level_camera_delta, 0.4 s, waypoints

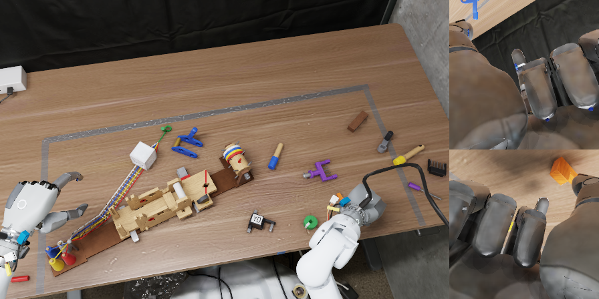R 340 1084 405, 7 99 11, -90 11 -42, 33, tips -63 -142 233, -60 -185 234, -30 -145 134, -9 -147 131, 10 -154 122. L -336 908 365, 34 78 53, -13 -52 85, 54, tips -67 137 226, -66 202 227, -30 153 127, -9 155 123, 10 161 115. Camera 1131, 0 88 47, 100 0 0

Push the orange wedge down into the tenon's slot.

R502531503500499500494t501498499i501503499 L500500500500500500503t500500500i500500500r500500500
